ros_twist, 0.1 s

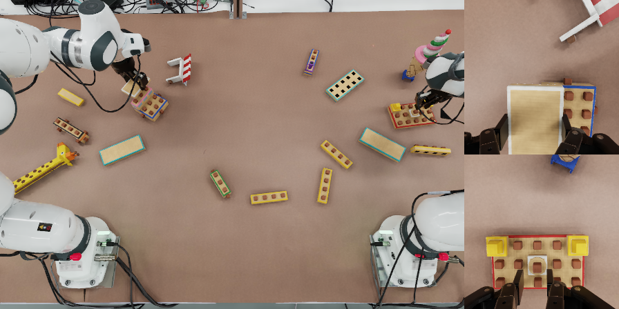R 458 -666 79, 2 1 -100, 14 -99 -1, 31. L 546 395 104, -1 -2 -100, -51 -86 2, 63. Camera -89 23 1038, 35 1 -94, 0 -100 -1

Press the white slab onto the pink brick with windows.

right_twist: {linear: {x: 0.000, y: 0.000, z: 0.000}, angular: {x: 0.00, y: 0.00, z: 0.00}}
right_gripper: {position: 0.030}
left_twist: {linear: {x: -0.004, y: -0.002, z: -0.016}, angular: {x: 0.00, y: 0.00, z: 0.00}}
left_gripper: {position: 0.023}
